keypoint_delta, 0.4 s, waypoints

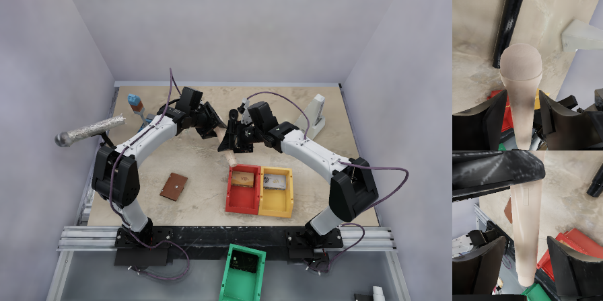R 8 777 437, -72 64 26, 70 68 24, 65. L -22 779 522, 53 73 44, 70 -66 26, 46. Camera 951, 0 88 48, 100 0 0

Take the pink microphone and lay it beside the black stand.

R539467484497497499504503501 L500500500468530488532470512
